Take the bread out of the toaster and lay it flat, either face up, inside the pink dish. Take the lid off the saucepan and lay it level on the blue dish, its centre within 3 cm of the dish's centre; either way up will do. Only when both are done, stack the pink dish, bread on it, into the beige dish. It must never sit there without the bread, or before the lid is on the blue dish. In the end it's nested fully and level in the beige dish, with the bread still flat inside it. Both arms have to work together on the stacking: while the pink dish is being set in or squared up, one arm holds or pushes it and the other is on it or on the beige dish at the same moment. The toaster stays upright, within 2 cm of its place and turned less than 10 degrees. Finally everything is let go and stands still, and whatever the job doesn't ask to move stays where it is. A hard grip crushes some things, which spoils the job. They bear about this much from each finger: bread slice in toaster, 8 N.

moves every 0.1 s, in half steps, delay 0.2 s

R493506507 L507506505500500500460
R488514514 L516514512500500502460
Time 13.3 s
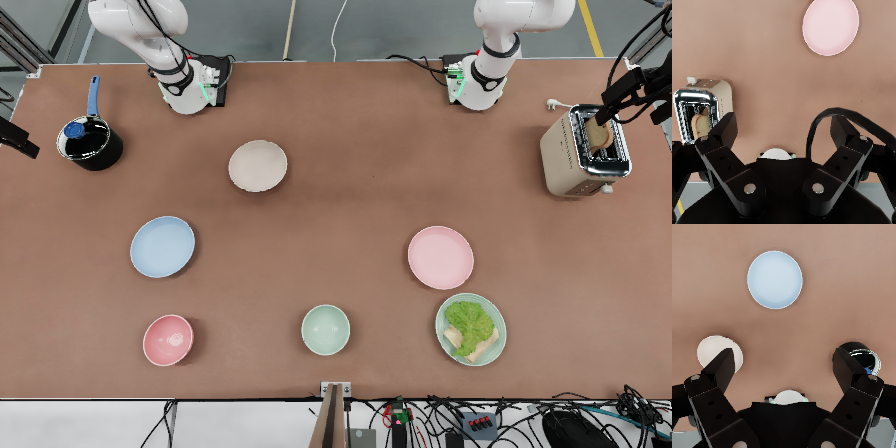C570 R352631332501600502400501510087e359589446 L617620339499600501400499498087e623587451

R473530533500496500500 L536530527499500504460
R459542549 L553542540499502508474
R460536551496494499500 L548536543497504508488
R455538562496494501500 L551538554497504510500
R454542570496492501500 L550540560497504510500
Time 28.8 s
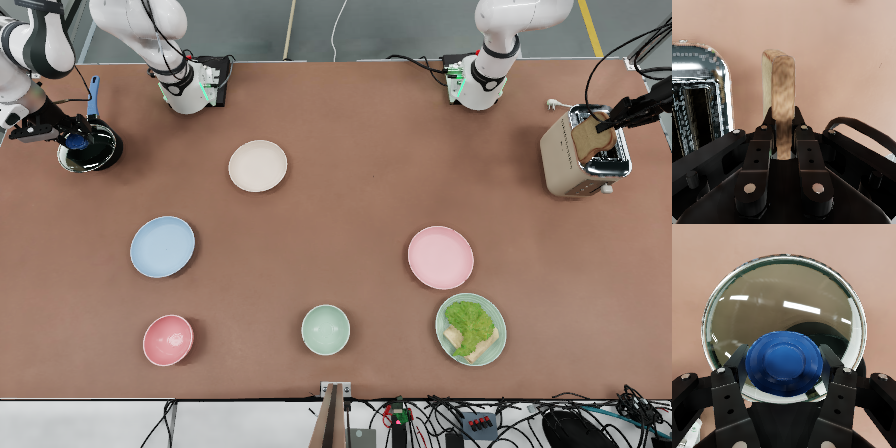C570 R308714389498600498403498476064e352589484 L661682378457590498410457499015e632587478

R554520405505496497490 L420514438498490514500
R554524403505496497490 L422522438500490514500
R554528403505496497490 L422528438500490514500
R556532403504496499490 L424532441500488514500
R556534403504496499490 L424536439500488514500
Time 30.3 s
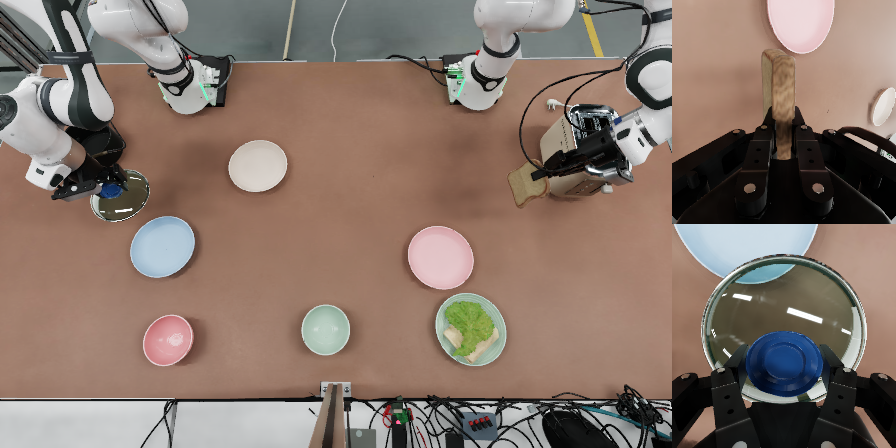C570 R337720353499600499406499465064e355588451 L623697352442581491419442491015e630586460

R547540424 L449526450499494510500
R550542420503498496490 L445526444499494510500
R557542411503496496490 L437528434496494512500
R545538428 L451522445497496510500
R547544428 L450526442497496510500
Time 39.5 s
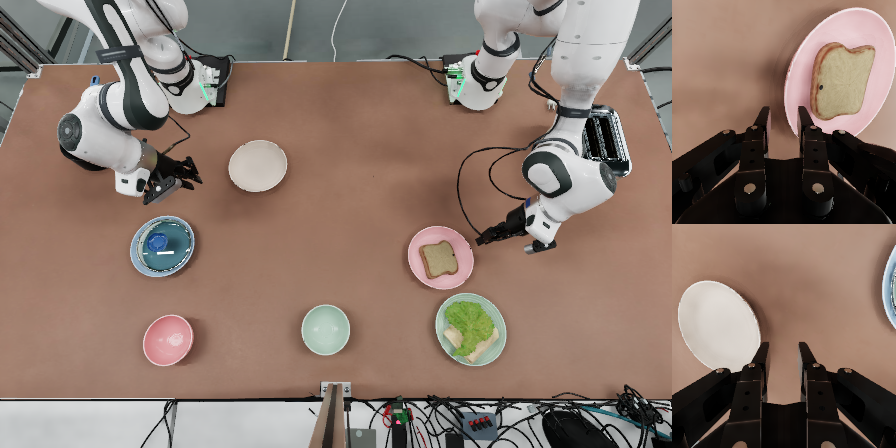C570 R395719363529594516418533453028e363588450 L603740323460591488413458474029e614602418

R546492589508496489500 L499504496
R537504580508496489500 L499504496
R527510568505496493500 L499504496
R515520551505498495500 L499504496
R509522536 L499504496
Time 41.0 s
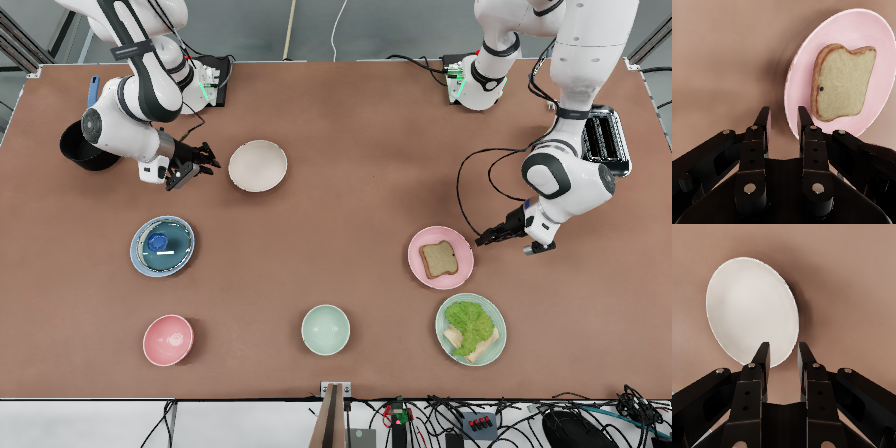C570 R404725377536590522423543453028e363588452 L603741323460591488413458474029e614603418

R504506517
R504506517
R504506517
R504504515
R503502510
R499498506
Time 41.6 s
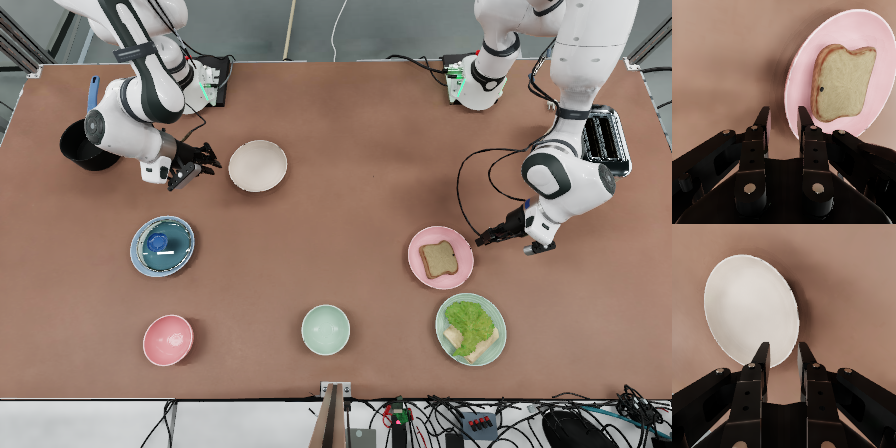C570 R405727378536591523423542452028e363588452 L603741323460591488413458474029e614603418

R498496502
R498494500
R498494500
R500494500
R500494502
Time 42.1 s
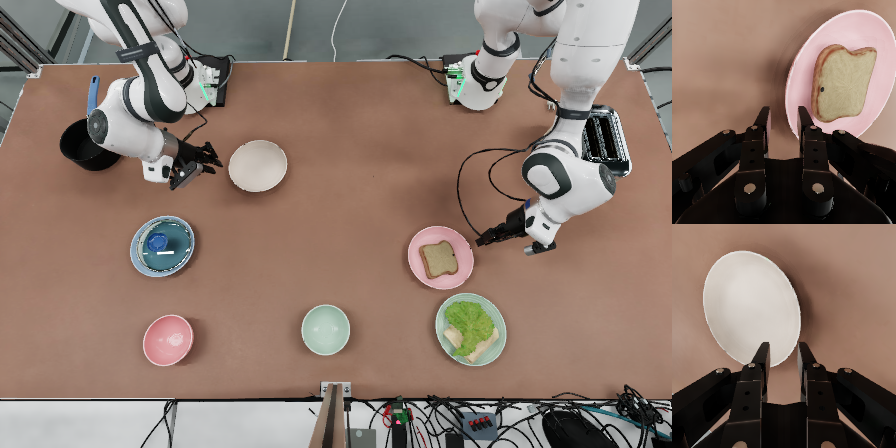C570 R405727379536591523423542452028e363588452 L604741323460591488413458474029e614603418

R502494502
R500496502
hold
hold
hold
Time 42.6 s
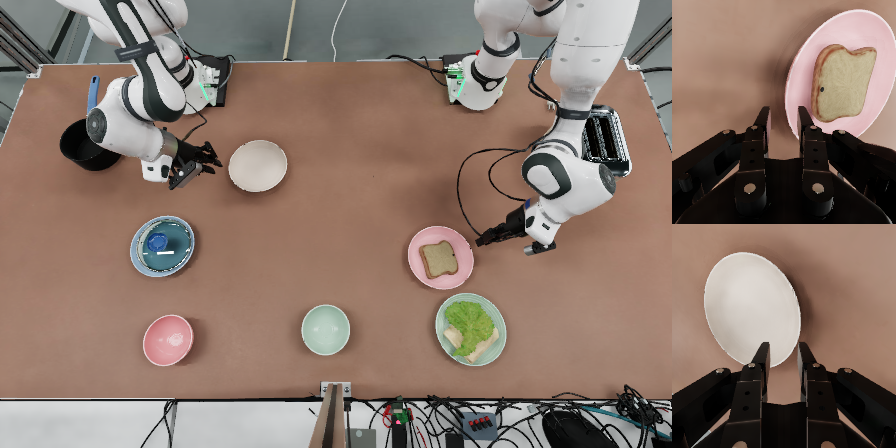C570 R405726379536591522423542452028e363588453 L604741323460591488413458474029e614603418

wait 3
L496502499
L496506499
L490516499
L488528496
L485542494
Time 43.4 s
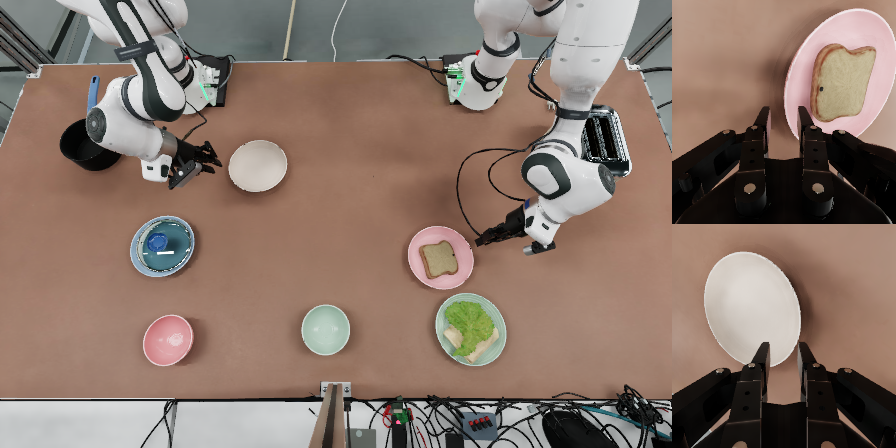C570 R405726379536591522423542453028e363588453 L603741323459591489413458474029e614603417

L481554489
L482556487
L482554485
L488544484
L492532485
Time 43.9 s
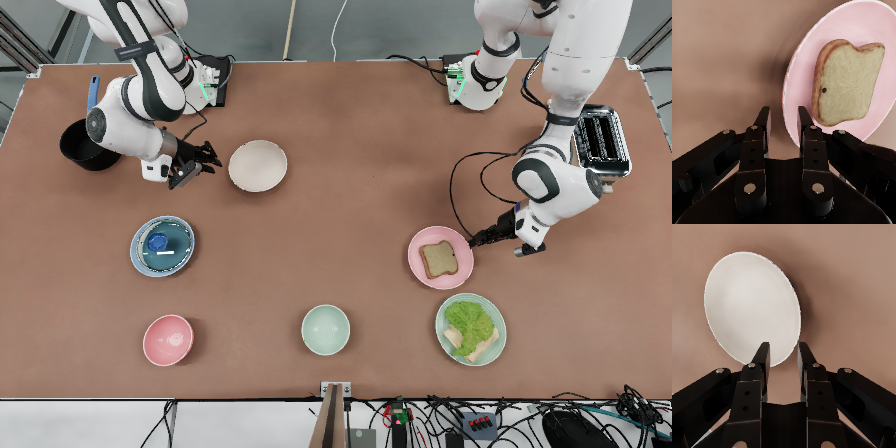C570 R405726379536591522423542453028e363588453 L599748323459591489413458474029e613606414

L498520486
L502512488
L501506490
L501506492
L501506494
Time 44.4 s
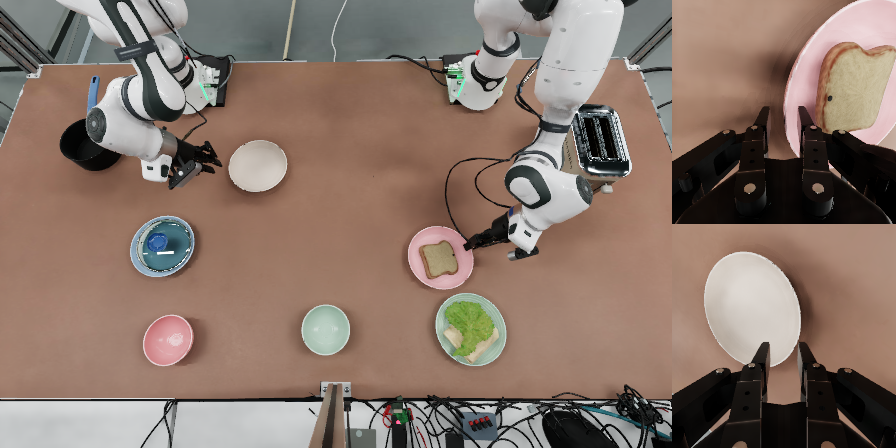C570 R405726379536591522423542453028e363588453 L598751322460591489413458474029e612609412

L499506494
L501506494498500500472
L501506496500500500472
L500504498500500500474
L500502498500500500489
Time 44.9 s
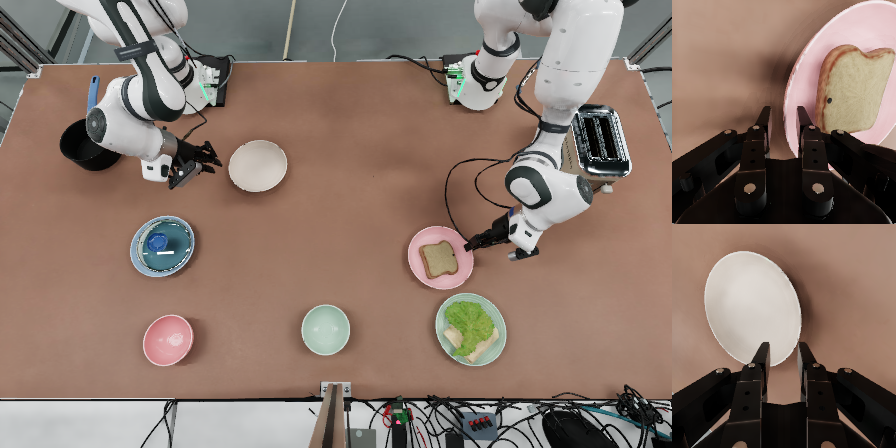C570 R405726379536590522423543453028e363588453 L598752322459591488413458474011e612609411

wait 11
L500498500
L500494500
L500482500
L500472500
L495454503
L493440507
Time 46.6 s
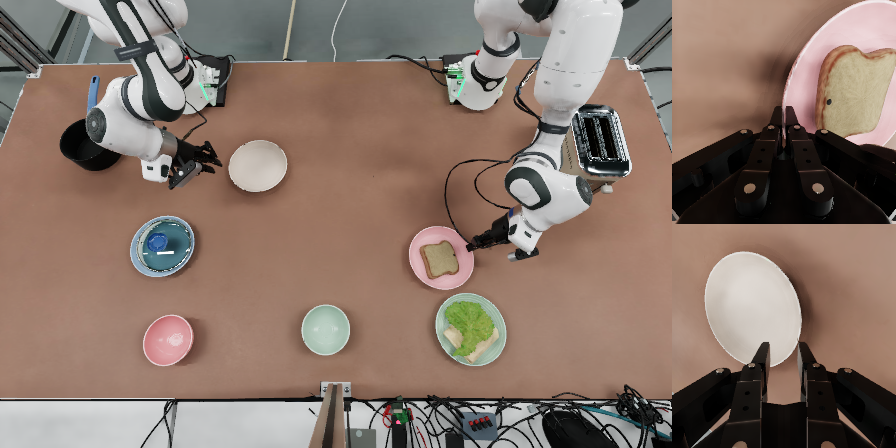C570 R405726379536590522423543453028e363588453 L598752321459591488413458474005e612609412

L477428519
L461420533
L438424552
L424432568
L442446564
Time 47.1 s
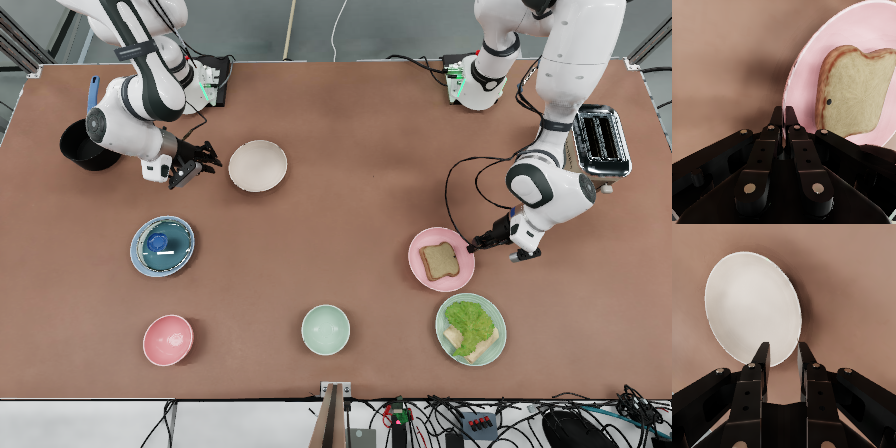C570 R405726379536590522423543453028e363588453 L593744320459590487413457475005e611606415

L442456566
L440462568
L440466566
L430464569
L423462570
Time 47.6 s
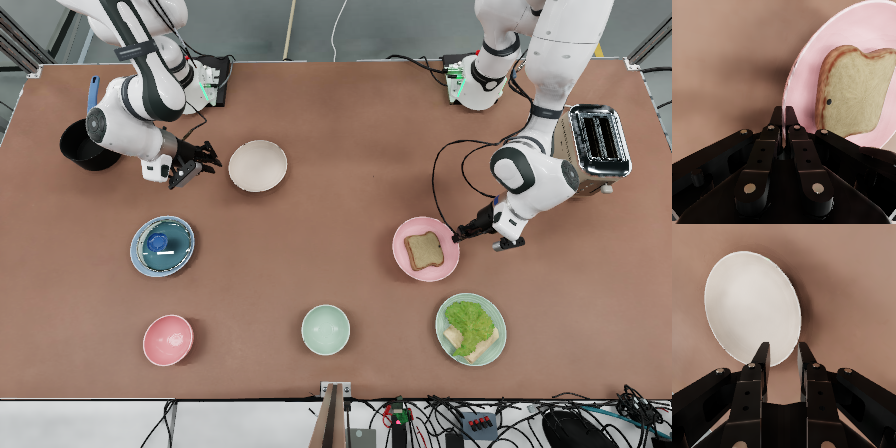C570 R405726379536591522423542453028e363588453 L581741327459590488413457476005e608602421

L428462566
L426460568
L424460568
L430462565
L428462564
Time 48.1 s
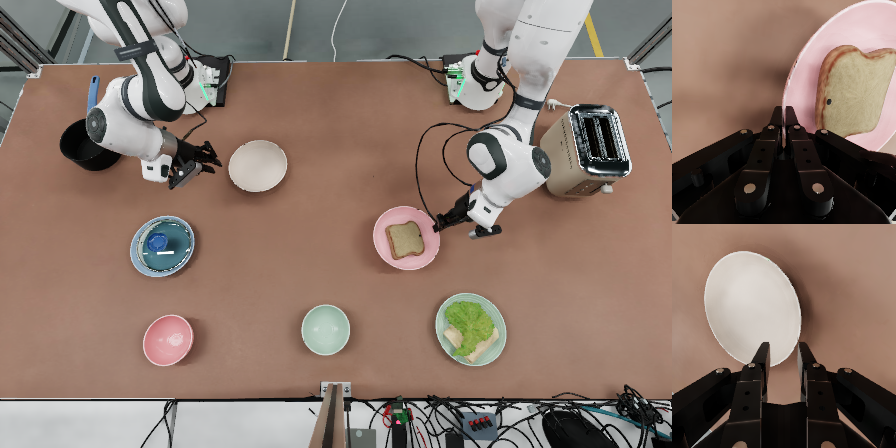C570 R405726379536591522423542453028e363588453 L566740335460591489412458476005e605600426

L426462566
L432462563
L428460564
L426460566
L433462561
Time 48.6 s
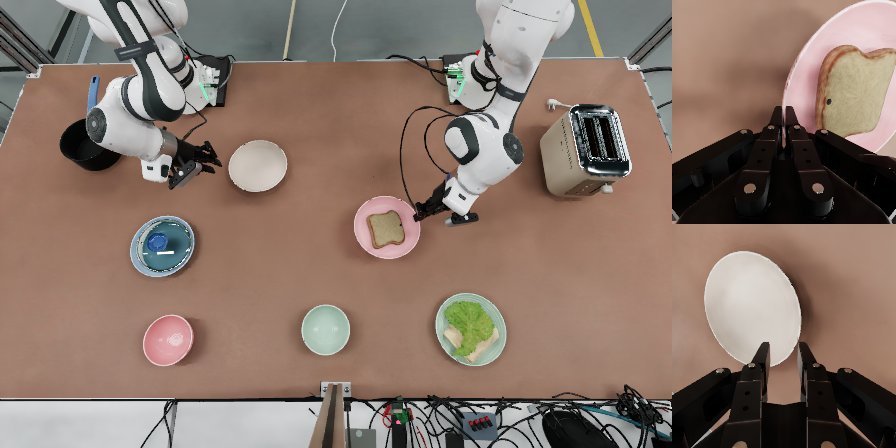C570 R405726379536591522423542453028e363588453 L552738343460591489412458476005e601598430

L430462565
L428462564
L435462561
L430462563
L430464563
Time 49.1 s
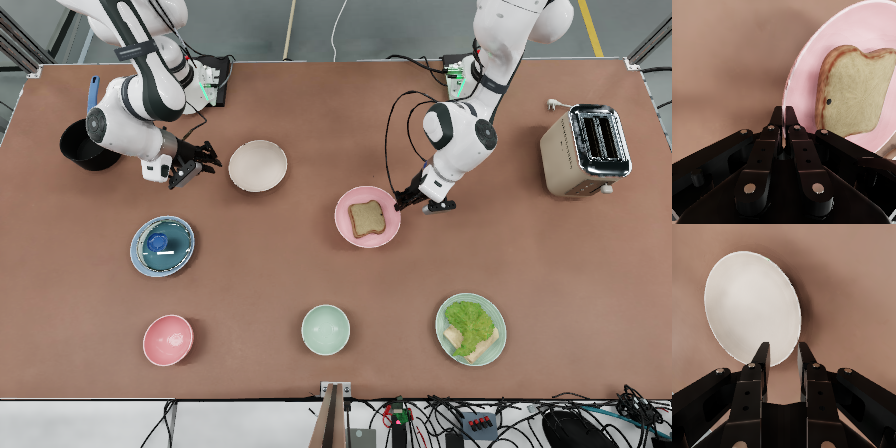C570 R405726379536591522423542453028e363588453 L539736350460591489413458476005e598597433

L437466560
L435466559
L433468559
L438470554
L432472555
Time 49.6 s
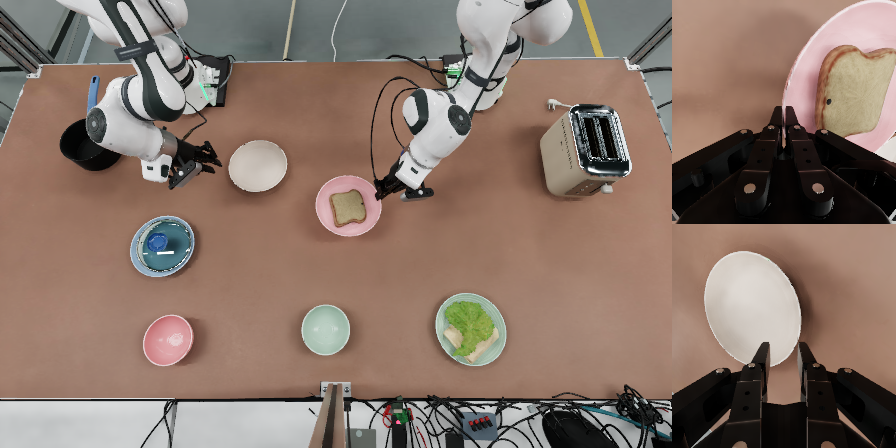C570 R405726379536591522423542453028e363588453 L525735359459591489413458475005e595597436

L428474554
L431476547
L427480546
L421484545
L426488540
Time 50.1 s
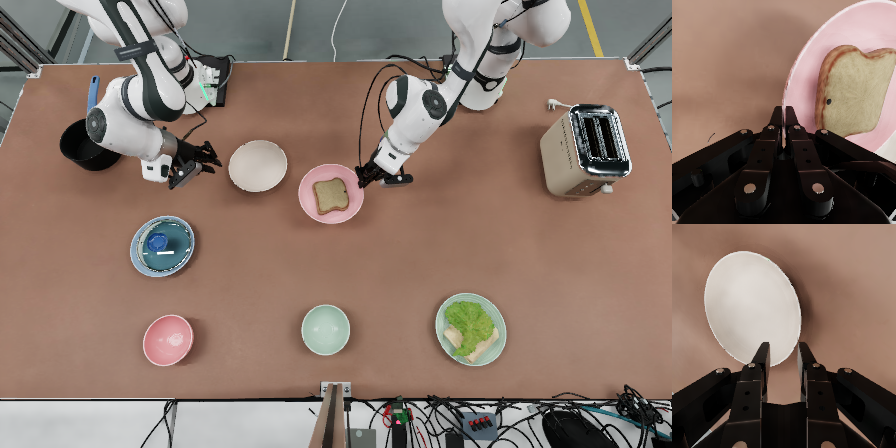C570 R405726379536591522423542453028e363588453 L512733368459591489413458475005e591598439

L421490541
L417492541
L426490538
L422490537
L420490537
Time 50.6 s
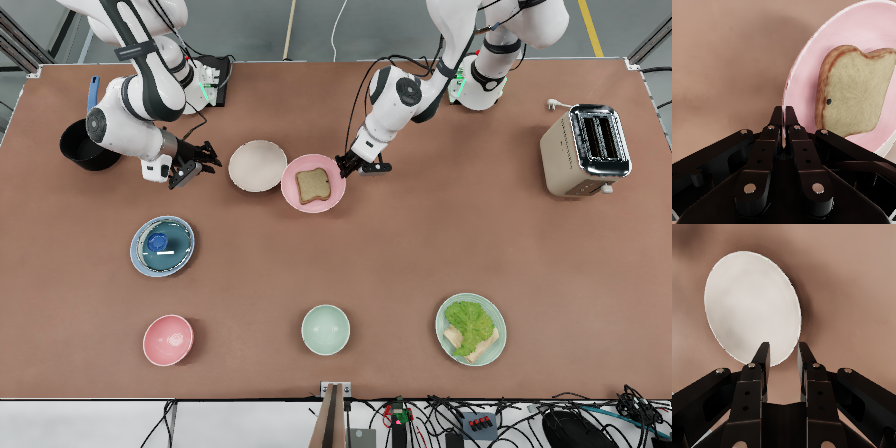C570 R405726379536591522423542453028e363588453 L496733377459591490413458475005e585600442

L427490532
L422490535
L420490537
L426488534
L422488535
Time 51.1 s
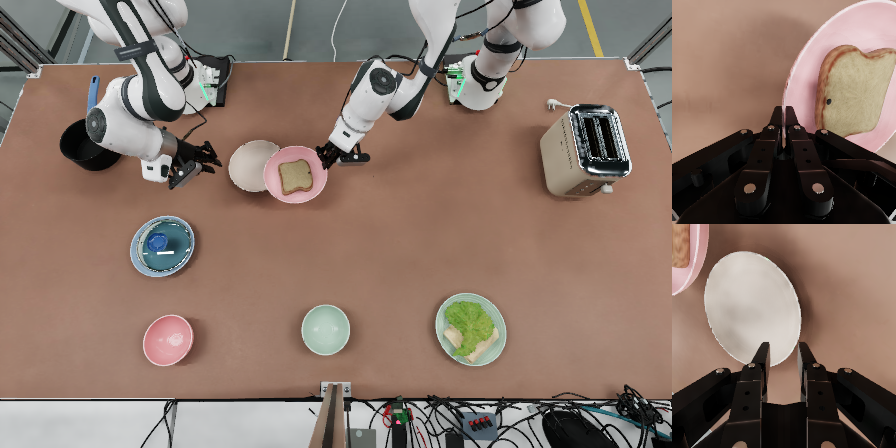C570 R405726379536591522423542453028e363588453 L484734384459591490413458475005e579603445

L418488537
L426488534
L422490537
L422492539
L435492531
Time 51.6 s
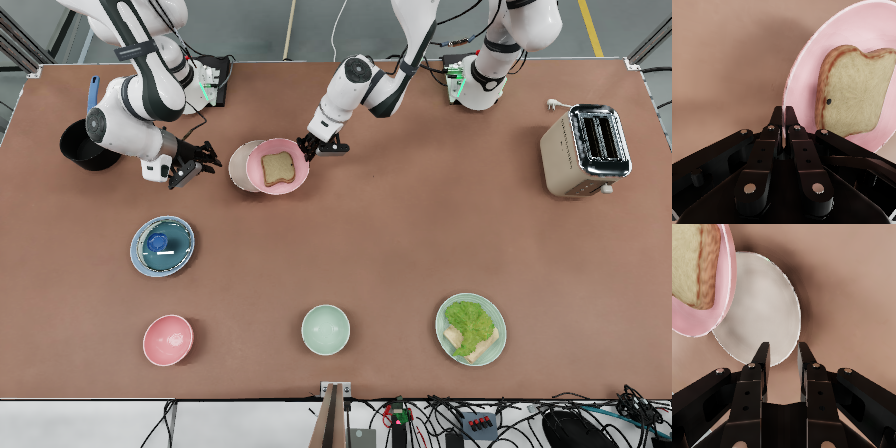C570 R405726379536591522423542453028e363588453 L470734391459590489413457475005e572607448

L439494528
L446496525
L452496521
L464494515
L470494514
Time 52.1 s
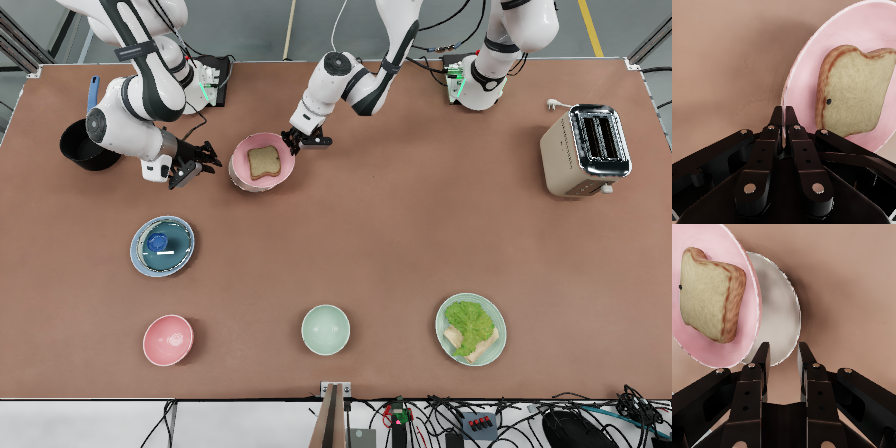C570 R405726379536591523423542453028e363588453 L458736398459590489413457475005e566612451

L474494510
L478494511
L478492511
L485490508
L485490508
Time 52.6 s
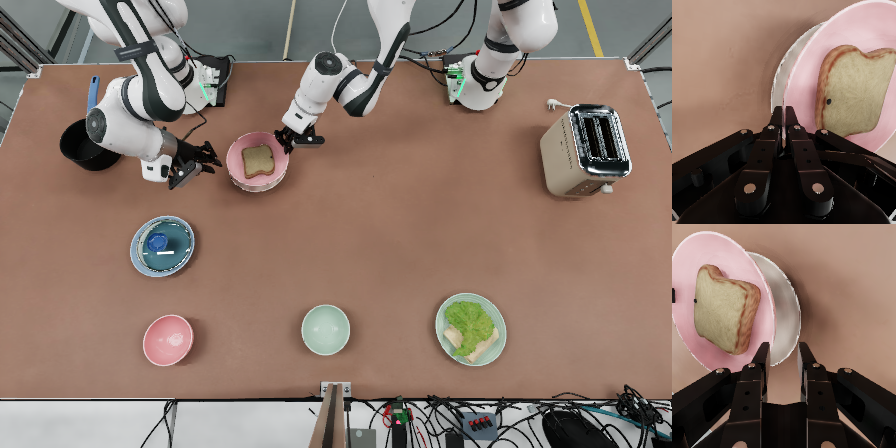C570 R405726379536591523423542453028e363588453 L454738399459590489413457475005e563614452

L487492508
L489492508
L491492507
L493490505
L493488503
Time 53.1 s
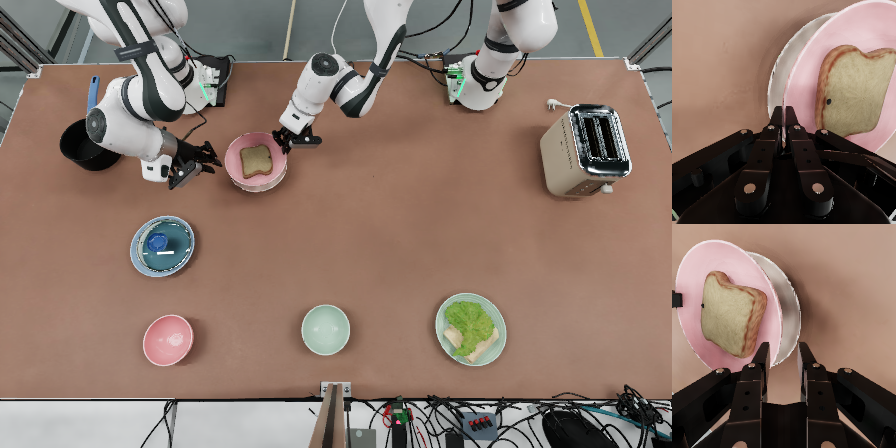C570 R405726379536591523423542453028e363588453 L453740400459591489413458475005e562616452

L493484503
L493482503
L495482503
L495482505
L497484506
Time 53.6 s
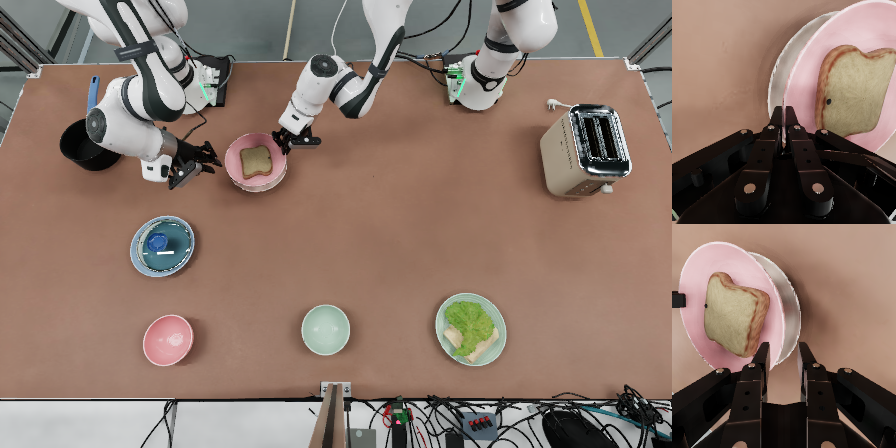C570 R405726379536591523423542453028e363588453 L452740400459591489413458475005e561617453

L499486506
L503490505
L506492503
L506494501
L506494501
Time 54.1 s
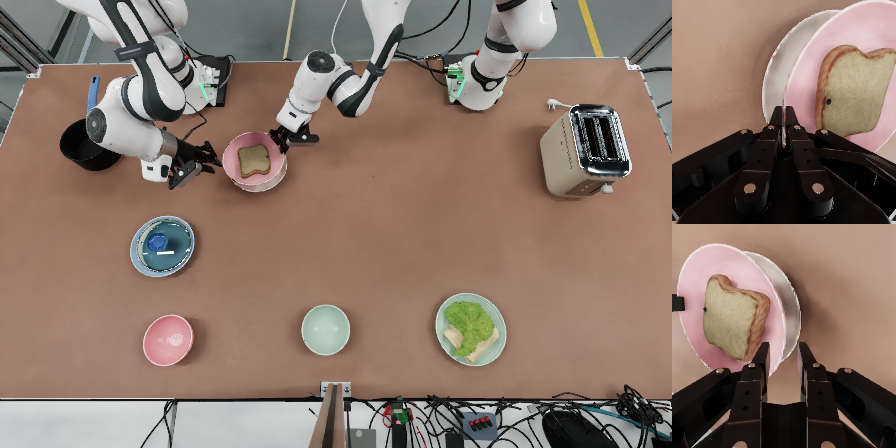C570 R405726379536591523423542453028e363588453 L451739400460591488413458474005e561616453

L506496503
L506498503
L506500503
L508502503
L506502501
